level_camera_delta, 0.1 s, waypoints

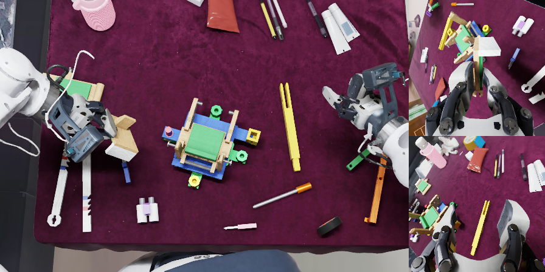R 282 1097 378, -52 40 75, 84 37 39, 69. L -191 1084 275, 69 69 -22, -68 49 -55, 12. Camera 1326, 0 97 24, 100 0 0

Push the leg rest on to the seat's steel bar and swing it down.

R500500500499500501501 L525466494502475457488
